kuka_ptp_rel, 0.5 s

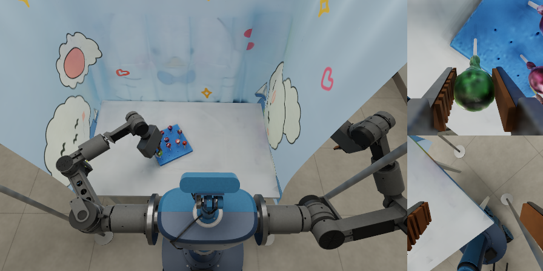R joints 54 19 -100 -70 -121 -100, 300 -494 382, 30 1 -95, -67 -71 -22, 68. L joints -5 54 -89 -106 84 -124, 382 235 97, -8 -25 -97, 94 -33 1, 26. Camera -174 26 1229, 50 -2 -86, 0 -100 2

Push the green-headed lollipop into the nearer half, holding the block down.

L: PTP_REL {A1 1.44, A2 -1.93, A3 4.45, A4 -6.65, A5 -1.60, A6 4.69}
L: GRIP(9.8)
